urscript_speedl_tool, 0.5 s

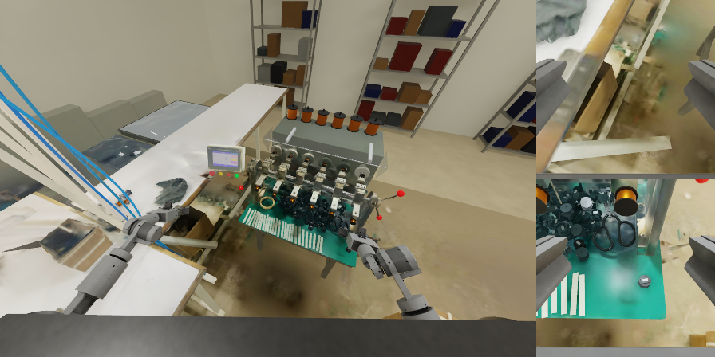R 393 753 416, 30 68 67, 92 -2 -39, 74. L -474 800 587, 0 69 73, 100 0 -1, 74. Base. Camera 1036, 0 70 71, 100 0 0

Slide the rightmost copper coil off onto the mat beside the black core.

speedl(in_tool([0.066, -0.010, 0.194, 0.01, -0.08, 0.04]), a=5) # right
rq_move(0) # right
speedl(in_tool([0.000, 0.000, 0.000, 0.00, 0.00, 0.00]), a=5) # left
rq_move(0) # left
set_base([0.001, 0.000, 0.002])
